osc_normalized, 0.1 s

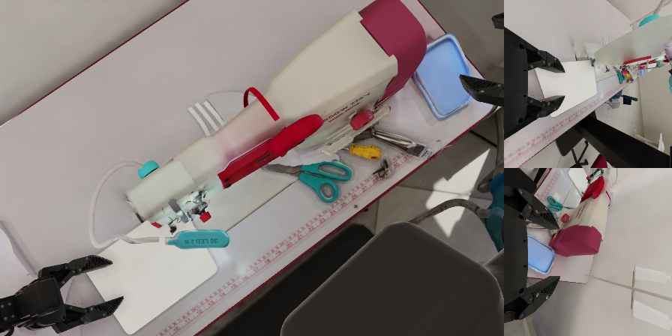R 266 -437 216, 76 31 -57, 39 -92 1, 108. L 319 257 42, -20 -70 -68, -96 28 -1, 61. Camera 174 58 1093, 15 -11 -98, -59 -81 0

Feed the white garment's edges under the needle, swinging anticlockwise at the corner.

[0.000, 0.000, 0.000, 0.000, 0.000, 0.000, -1.00, 0.017, -0.024, -0.039, 0.010, -0.007, -0.038, -0.12]
